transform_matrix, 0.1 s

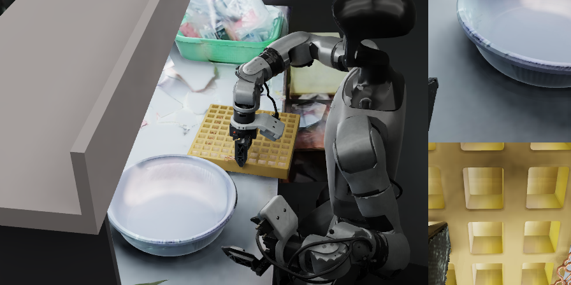R 251 -71 45, -2 4 -100, -8 100 4, 54. L 163 284 159, 89 -35 -28, -36 -93 2, 82. Camera -7 999 917, 23 -76 -60, -96 -29 0
right matrix: -0.997 -0.079 -0.021 0.251 -0.080 0.996 0.039 -0.071 0.018 0.041 -0.999 0.045; gripper: 0.054
left matrix: 0.269 -0.360 0.894 0.163 -0.084 -0.933 -0.350 0.284 0.960 0.019 -0.281 0.159; gripper: 0.082

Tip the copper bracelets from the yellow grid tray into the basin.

right matrix: -0.997 -0.080 0.002 0.255 -0.080 0.995 0.062 -0.073 -0.007 0.062 -0.998 0.063; gripper: 0.013
left matrix: 0.269 -0.360 0.894 0.162 -0.084 -0.933 -0.350 0.284 0.960 0.019 -0.281 0.159
